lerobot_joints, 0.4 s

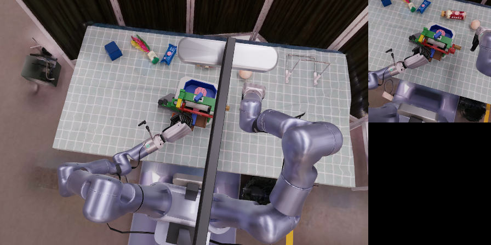R joints 119 -47 -11 -106 -93 -40 100, 393 -158 248, -26 41 -87, 93 -14 -34, 35, tips -29 93 114, -47 121 138, -41 79 80, -55 82 68, -71 77 58. L joints -9 -104 -24 -83 -34 -58 -100, 351 67 188, 88 -8 -47, 8 -95 31, 5, tips 7 103 112, 29 106 142, 33 77 94, 46 80 80, 63 78 73. Camera 20 15 1177, 28 4 -96, 14 -99 0
{"right_j1.pos": 119.3, "right_j2.pos": -46.8, "right_j3.pos": -11.1, "right_j4.pos": -106.3, "right_j5.pos": -93.2, "right_j6.pos": -39.8, "right_j7.pos": 100.2, "right_grip.pos": 34, "right_thumb_x.pos": -29.3, "right_thumb_y.pos": 92.8, "right_thumb_z.pos": 114.2, "right_index_x.pos": -47.5, "right_index_y.pos": 120.7, "right_index_z.pos": 137.7, "right_middle_x.pos": -41.5, "right_middle_y.pos": 78.6, "right_middle_z.pos": 80.2, "right_ring_x.pos": -55.1, "right_ring_y.pos": 82.1, "right_ring_z.pos": 68.0, "right_little_x.pos": -70.6, "right_little_y.pos": 76.8, "right_little_z.pos": 57.9, "left_j1.pos": -9.4, "left_j2.pos": -104.0, "left_j3.pos": -24.3, "left_j4.pos": -82.8, "left_j5.pos": -34.1, "left_j6.pos": -58.1, "left_j7.pos": -99.9, "left_grip.pos": 5, "left_thumb_x.pos": 6.8, "left_thumb_y.pos": 103.3, "left_thumb_z.pos": 112.0, "left_index_x.pos": 28.8, "left_index_y.pos": 105.9, "left_index_z.pos": 142.1, "left_middle_x.pos": 32.6, "left_middle_y.pos": 77.4, "left_middle_z.pos": 94.2, "left_ring_x.pos": 45.6, "left_ring_y.pos": 80.3, "left_ring_z.pos": 80.0, "left_little_x.pos": 62.6, "left_little_y.pos": 77.8, "left_little_z.pos": 72.8}

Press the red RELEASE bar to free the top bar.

{"right_j1.pos": 123.9, "right_j2.pos": -50.4, "right_j3.pos": -12.4, "right_j4.pos": -114.0, "right_j5.pos": -106.1, "right_j6.pos": -45.7, "right_j7.pos": 116.1, "right_grip.pos": 41, "right_thumb_x.pos": -29.3, "right_thumb_y.pos": 92.8, "right_thumb_z.pos": 114.2, "right_index_x.pos": -47.5, "right_index_y.pos": 120.4, "right_index_z.pos": 137.6, "right_middle_x.pos": -41.4, "right_middle_y.pos": 78.6, "right_middle_z.pos": 80.1, "right_ring_x.pos": -55.1, "right_ring_y.pos": 82.1, "right_ring_z.pos": 68.0, "right_little_x.pos": -70.6, "right_little_y.pos": 76.8, "right_little_z.pos": 57.9, "left_j1.pos": -9.4, "left_j2.pos": -104.0, "left_j3.pos": -24.3, "left_j4.pos": -82.8, "left_j5.pos": -34.1, "left_j6.pos": -58.1, "left_j7.pos": -99.9, "left_grip.pos": 3, "left_thumb_x.pos": 6.8, "left_thumb_y.pos": 103.2, "left_thumb_z.pos": 112.0, "left_index_x.pos": 28.8, "left_index_y.pos": 106.0, "left_index_z.pos": 142.1, "left_middle_x.pos": 32.6, "left_middle_y.pos": 77.4, "left_middle_z.pos": 94.2, "left_ring_x.pos": 45.6, "left_ring_y.pos": 80.3, "left_ring_z.pos": 80.0, "left_little_x.pos": 62.5, "left_little_y.pos": 77.8, "left_little_z.pos": 72.7}
